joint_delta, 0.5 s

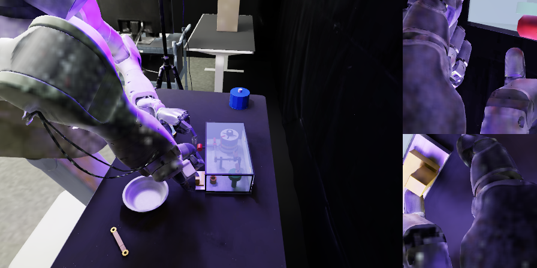R joints 112 -14 -66 96 -135 -17 -16, 427 -60 42, 53 -8 -85, -15 -99 0, 46, tips -52 -65 196, -51 -125 202, -27 -77 97, -7 -80 92, 12 -87 82. L joints 21 -48 25 104 -141 -41 -30, 379 61 87, 52 -60 -61, 84 22 49, 52, tips -51 63 191, -51 129 198, -27 81 97, -7 82 90, 12 88 79. Camera 516 -567 653, -10 77 -63, 99 13 0

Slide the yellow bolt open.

R508513481501509487488499i500500500
